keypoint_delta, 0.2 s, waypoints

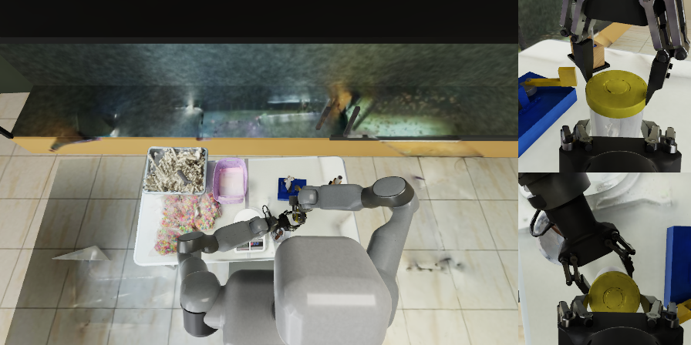R 194 1345 376, -1 100 1, 6 -1 100, 75. L 194 1407 375, 77 54 32, 39 -1 -92, 71. Camera 1448, -1 91 42, 100 1 0

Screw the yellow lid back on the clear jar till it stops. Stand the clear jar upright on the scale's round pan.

R499500500497499539503501456 L500500500484500537516500463
